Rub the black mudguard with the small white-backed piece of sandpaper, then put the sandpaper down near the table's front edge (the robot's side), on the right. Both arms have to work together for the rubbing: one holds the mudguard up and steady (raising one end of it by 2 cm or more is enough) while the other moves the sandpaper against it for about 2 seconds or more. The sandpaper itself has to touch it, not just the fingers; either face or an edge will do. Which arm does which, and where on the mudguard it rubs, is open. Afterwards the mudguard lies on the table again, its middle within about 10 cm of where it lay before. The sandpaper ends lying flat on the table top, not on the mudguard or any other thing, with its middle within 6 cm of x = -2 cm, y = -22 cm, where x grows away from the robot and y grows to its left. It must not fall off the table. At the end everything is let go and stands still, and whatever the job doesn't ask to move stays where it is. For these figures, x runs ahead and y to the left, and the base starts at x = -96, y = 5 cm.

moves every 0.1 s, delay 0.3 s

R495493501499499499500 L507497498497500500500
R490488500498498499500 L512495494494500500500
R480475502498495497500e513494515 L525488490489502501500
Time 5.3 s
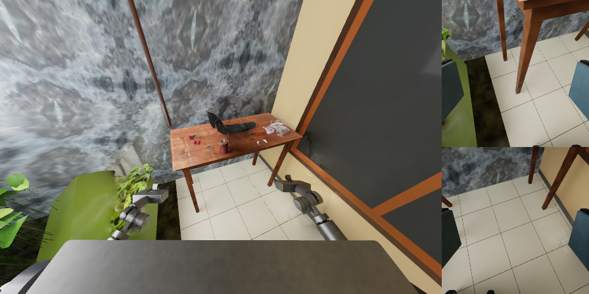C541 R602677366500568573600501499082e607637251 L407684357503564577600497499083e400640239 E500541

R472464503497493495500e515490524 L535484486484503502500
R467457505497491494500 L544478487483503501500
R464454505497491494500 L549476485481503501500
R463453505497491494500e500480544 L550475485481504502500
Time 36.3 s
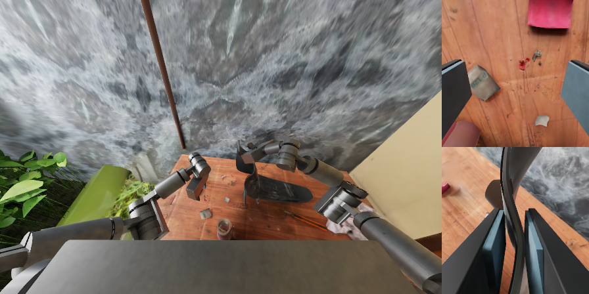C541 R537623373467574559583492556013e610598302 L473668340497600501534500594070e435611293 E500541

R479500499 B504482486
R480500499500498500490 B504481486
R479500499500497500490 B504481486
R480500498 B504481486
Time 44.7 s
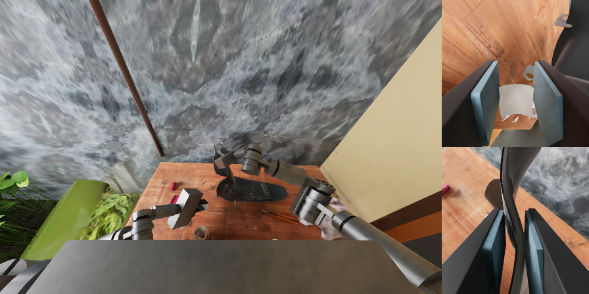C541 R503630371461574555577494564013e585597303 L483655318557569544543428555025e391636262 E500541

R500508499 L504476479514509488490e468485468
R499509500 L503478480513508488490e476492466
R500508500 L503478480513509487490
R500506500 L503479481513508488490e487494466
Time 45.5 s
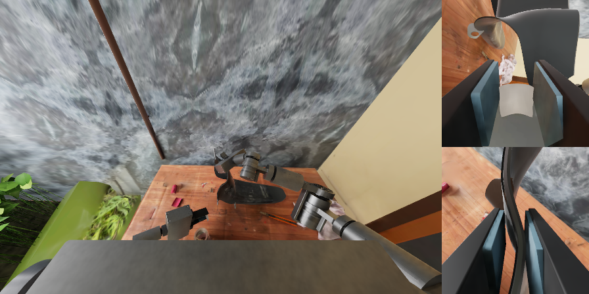C541 R503638371461574555576492565013e585601301 L487642303586525545520403515024e371633238 E500541

L501495495503502497490
L500497498
hold
hold
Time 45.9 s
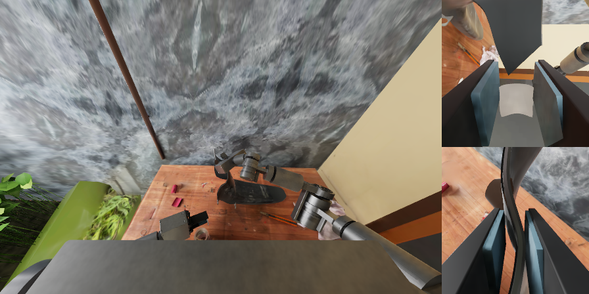C541 R503639371461574555576492564013e585601301 L488637298591510541510401503024e370632233 E500541

hold
L500500503500497499490
L500500507501494499490
L499501513501487498490
L499502519502482496490
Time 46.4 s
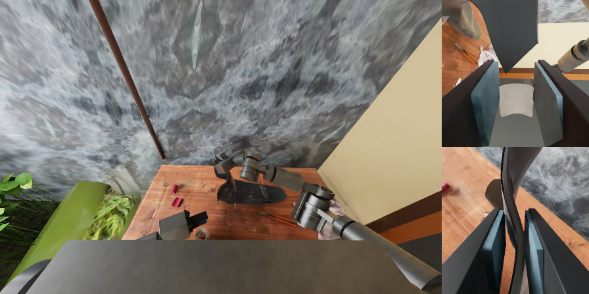C541 R503639371461574555576492564013e586601301 L488636298590509542509400502024e371633230 E500541

L499504523501477495490
L498504527501474495490
L501504525501478495490
L504503523501482496490
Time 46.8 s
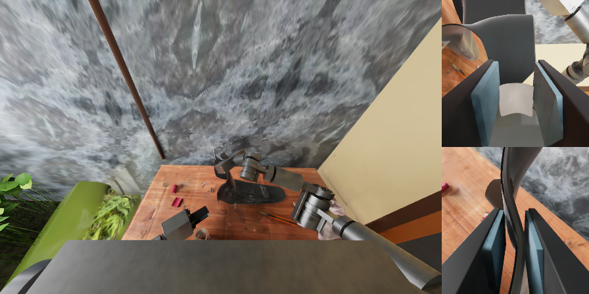C541 R503639371461574555576492564013e586601301 L488637305580503561505400499024e388635215 E500541

L510502517500490498490
L514501513499497499490
L511499508
L507498504
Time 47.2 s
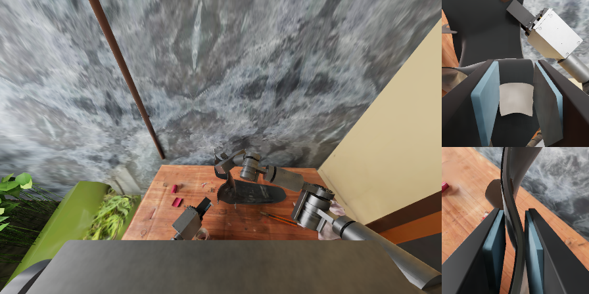C541 R504639371461574555576492564013e586601301 L489638315558497581499400497024e422631198 E500541

L503499509
L500499516
L500499502
L502499487
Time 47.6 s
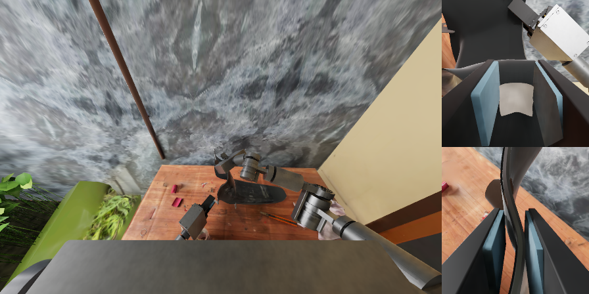C541 R504639371461574555576492564013e586601301 L493639318557498582499400498024e428630200 E500541

L502500483
L501500483
L500500498
L500500513
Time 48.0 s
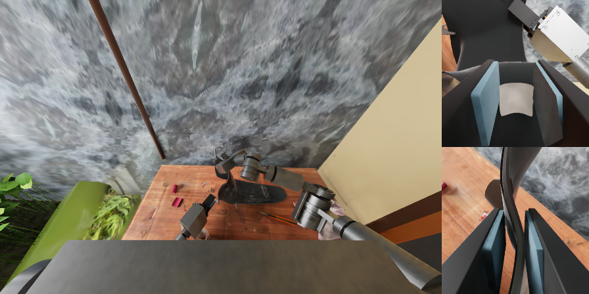C541 R505639371461574555576492564013e586601301 L493639318557498582499400498024e429631201 E500541

L499499517
L499499517
L500499502
L501499487
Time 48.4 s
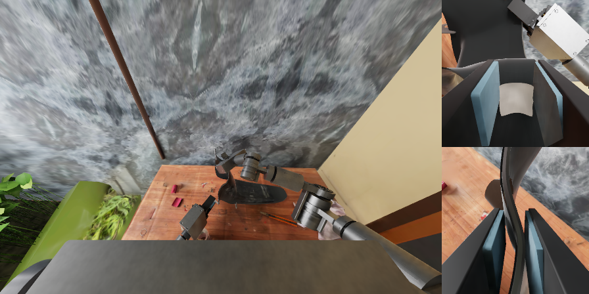C541 R505639371461574555577492564013e586601301 L493639318557498582499400498024e429630200 E500541

L502500483
L502500483
L500500498e495501499
L499500513e494508513
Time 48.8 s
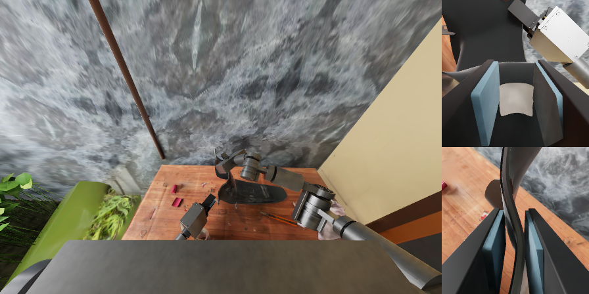C541 R505639371461574555576492564013e586601301 L493639318556498582499400498024e429631201 E500541

L499498517
L499498517
L500498502
L501499487
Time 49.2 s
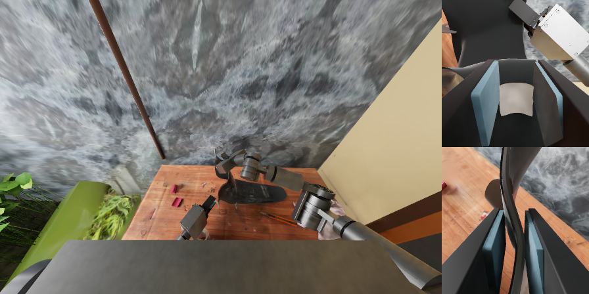C541 R505639371461574555576492564013e586601301 L494639318556498582499400498024e428631200 E500541

L502501483
L502501483
L501500497
L499500512
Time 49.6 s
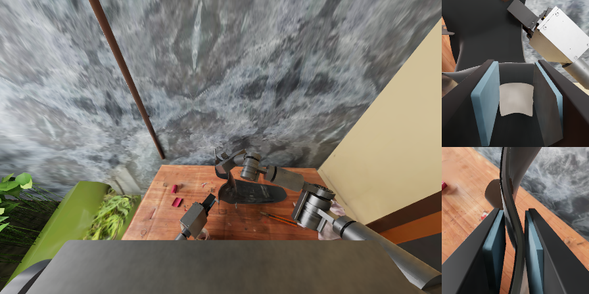C541 R505639371461574555576492564013e586601301 L494638318556497583499400498024e428631201 E500541

L498499517
L499499517
L500499503
L501499488
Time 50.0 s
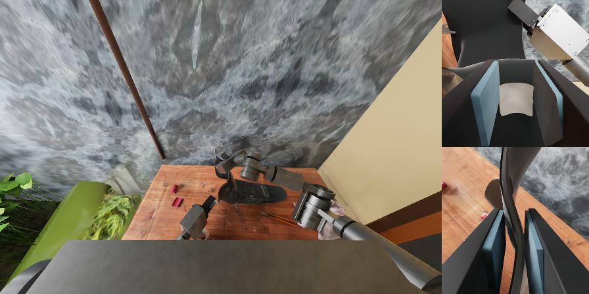C541 R505639371461574555577492564013e586601301 L494639318556498583499400498024e428631200 E500541

L502500483
L502500482
L500500497
L499500513
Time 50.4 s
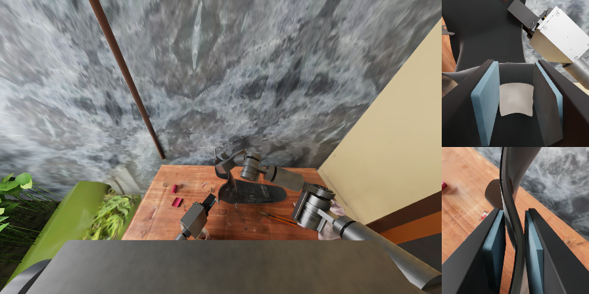C541 R505639371461574555576492564013e586601301 L494639318556497583499400498024e428631201 E500541

L499498510
L500499502
hold
hold
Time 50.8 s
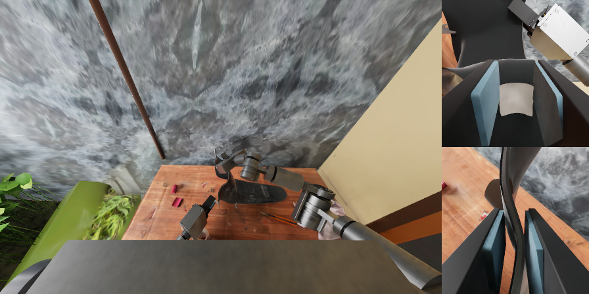C541 R505639371461574555576492564013e586601301 L494639318556498582500400498024e428631200 E500541

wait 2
L497499496
L493500493
R497506500500499498490 L490499484501502502490
R494512499500499497490 L488498476502504504490
R492516499501499495490 L497495470506509510490
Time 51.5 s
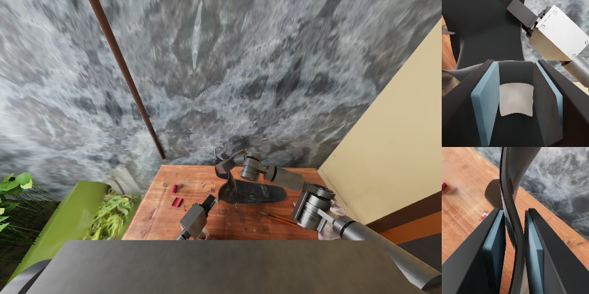C541 R505639371461574555577492564013e586601301 L493638318556497583499400497024e426631200 E500541

R490519499501499494490 L505492465509514515490
R489520498500499495490 L507491464510516516490
R490519498500500495490 L508491464510516516490
R490519499500500495490 L509494468510516516490
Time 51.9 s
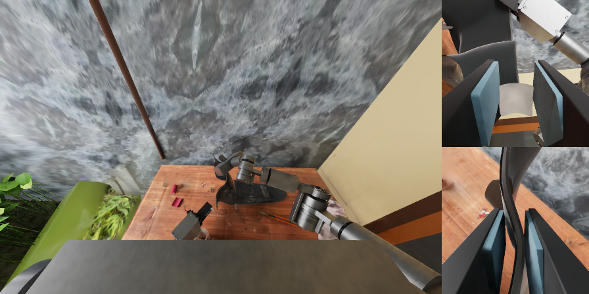C541 R502645371465575555576488564013e581601300 L490637306565499576509401491024e413631196 E500541

R490519499500499495490e481493497 L510496471511516516490
R490519498501499494490e481492497 L513499478511516516490
R491519499501500495490 L516503483510516517490
R493513499500500497490 L518507490511516516490
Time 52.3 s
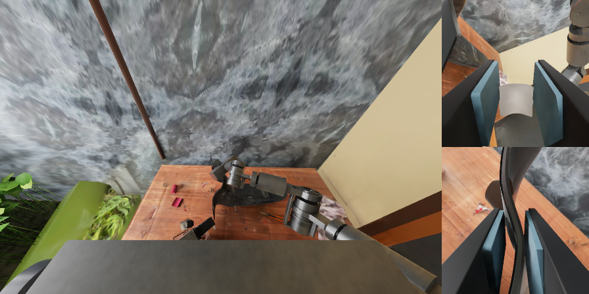C541 R497653371470578555574482565013e573600298 L494634291581507559529409471024e392633204 E500541

R496508499500500497490 L520509495511516515490
R498504499 L521510500510515516490
R499504500 L523511501510516515490
R501500500500500499536 L522511503511516516490
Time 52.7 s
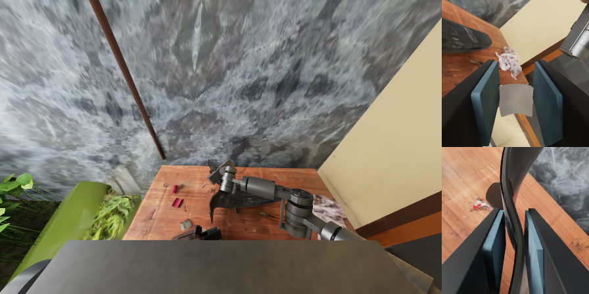C541 R494662371475579556572477565013e565598295 L501640284589521540541425448024e384637223 E500541

R500500500500500499536 L522512503510515516490e540507523
R501499500501500499525 L522512502510515515490e543505521
R501498500501499499505 L523512502510515515490
R503493495 L523513503510515515490
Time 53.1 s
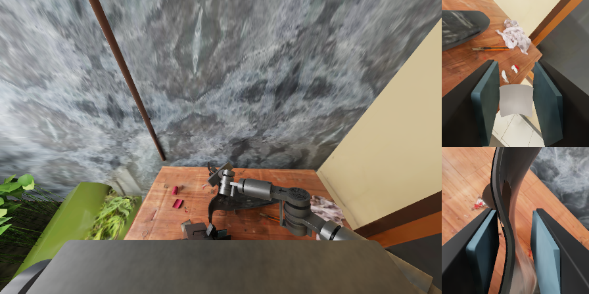C541 R493666371476579556573477565042e562597295 L512651284588542520542449425024e398641236 E500541

R505486491 L523512504511515515490e547495520
R511473482 L523512503511515515490e550493514
R517462473 L523512502510515515490
R535471475 L523518502510515516490
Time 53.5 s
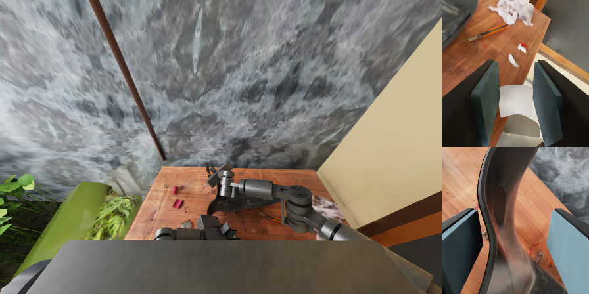C541 R493663368475579556572476565048e568596298 L521658285579561509532472409024e416640247 E500541

R551484478e556523501 L523523503510515516490e544484512
R555493481e554529492 L519531501508512513490
R552498483 L515538501506509509490
R539499489 L507542501503506506490
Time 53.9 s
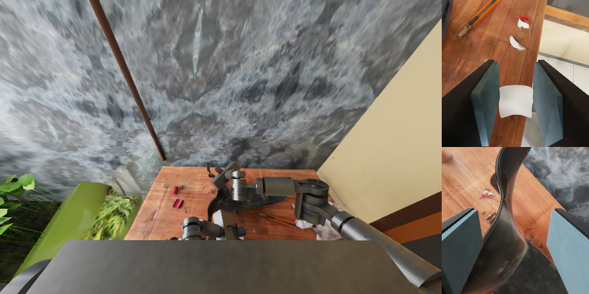C541 R504651358475579556572476565048e583597302 L530666285565576503516490402024e432636252 E500541

R526499492 L502542500501503503490
R512500496e509507493 L500543500
R503500499e500506494 L498543500
L499534500
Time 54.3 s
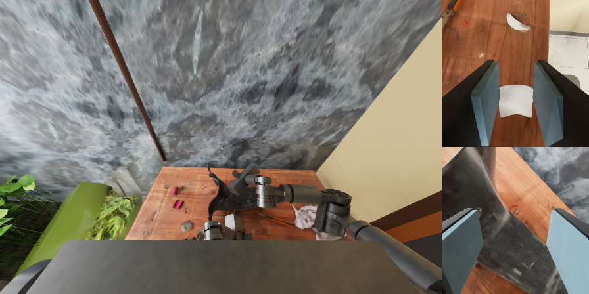C541 R523652352476579556573477565048e601606299 L535685286555583502504500400025e439633255 E500541

L499527499
L499518500
L499512500
L500509500
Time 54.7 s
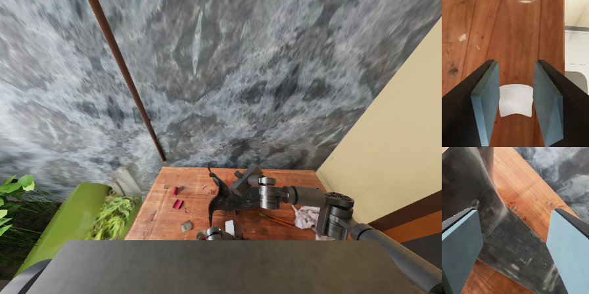C541 R526652352476579556573477565048e603608297 L535702286555584502504500400025e439633256 E500541

L499509500
L500508500
Re498503496 L500506500
Re497503496 L499503501
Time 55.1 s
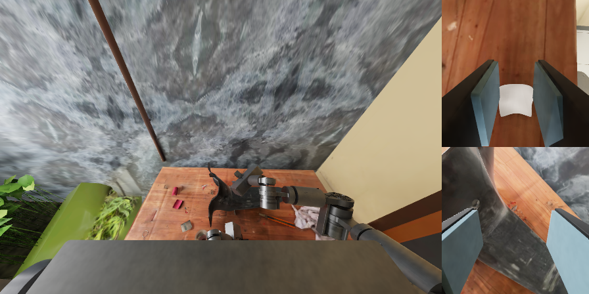C541 R525652352476579556573476565048e603608297 L535707286555584502504500400025e439632257 E500541

hold
hold
hold
L500499500500500500522
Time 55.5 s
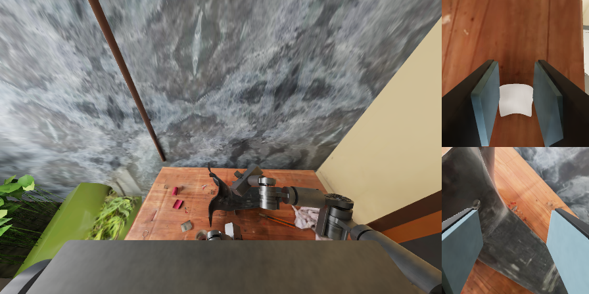C541 R525652352476579556572476565048e603608296 L535709286555584502504500400025e439632259 E500541

L501499500500500500522
L500500500500500500515
hold
hold
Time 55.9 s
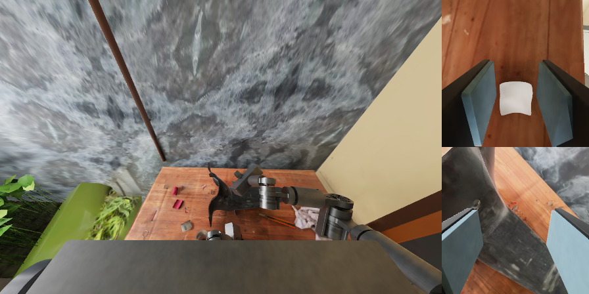C541 R525652351476579556572476565048e603609296 L535709286555584502504500400038e439632259 E500541

hold
L500492500
L500485500
L499473500e499504486
L497461500e500505481
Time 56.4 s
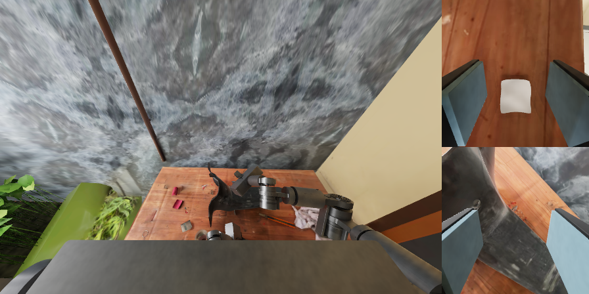C541 R525652351476579556572476565048e603609296 L535709286555584502504500400045e439632258 E500541

L496458498
L495458499
L497469500
L499481500e505500492
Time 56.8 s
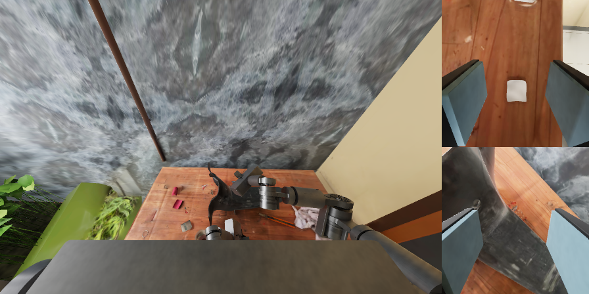C541 R525652351476579556572476565048e603609296 L534695286555584502504500400045e438633255 E500541

L499491500e505500491
L501497499
hold
hold
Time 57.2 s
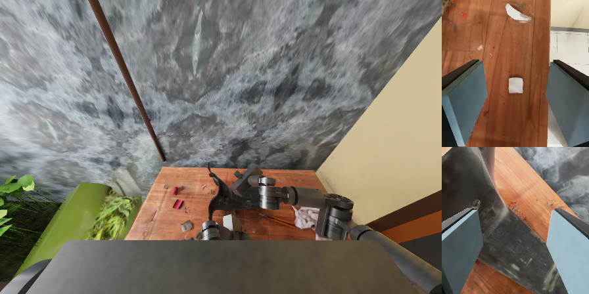C541 R525652351476579556572476565048e603609296 L532684286554584502503500400045e438634253 E500541

hold
hold
hold
hold
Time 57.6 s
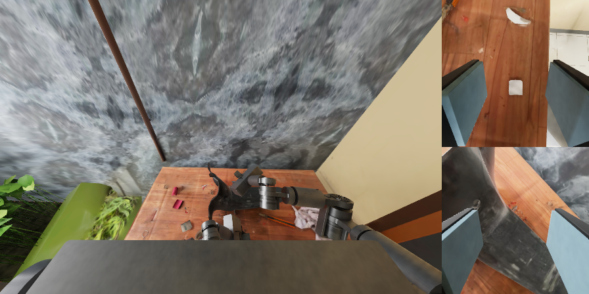C541 R525652351476579556572476565048e603609296 L532683286555584502504500400045e439634252 E500541

hold
hold
hold
hold
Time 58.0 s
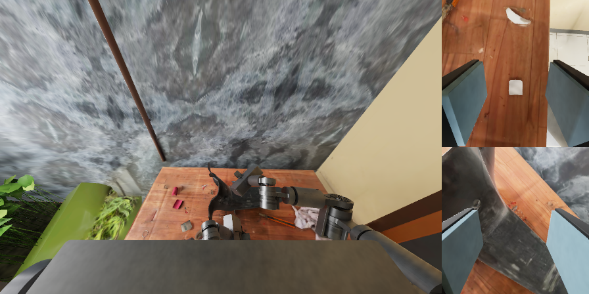C541 R525652351476579556572476565048e603609296 L532683286555584502504500400045e439634252 E500541

hold
hold
hold
hold
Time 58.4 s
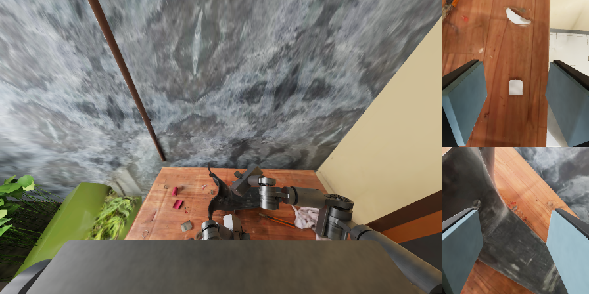C541 R525652351476579556572476565048e603609296 L532683286555584502504500400045e439634252 E500541

done
